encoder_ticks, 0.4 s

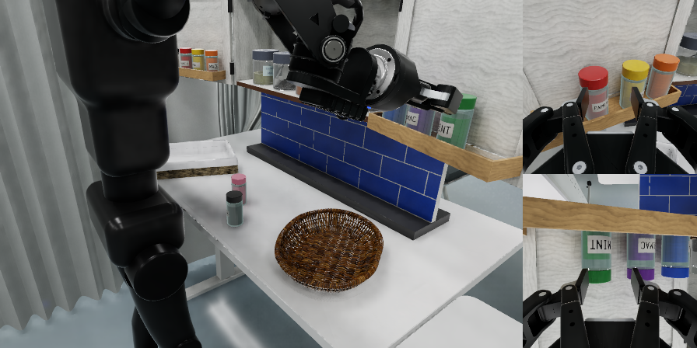R joints 9 -110 15 100 122 41 -30, 312 -524 394, 94 0 -35, 0 100 0, 54. L joints -32 113 5 -106 -114 -49 29, 310 456 399, 97 -15 -20, -15 -99 0, 54. Camera -215 -819 519, 53 75 -41, 82 -58 0
2153,796,2217,3187,3431,2516,1704,54,1682,3330,2105,839,753,1489,2377,54

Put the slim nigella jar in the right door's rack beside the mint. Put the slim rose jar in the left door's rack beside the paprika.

2128,857,2186,3346,3153,2574,1965,54,1690,3290,2108,739,979,1514,2240,54
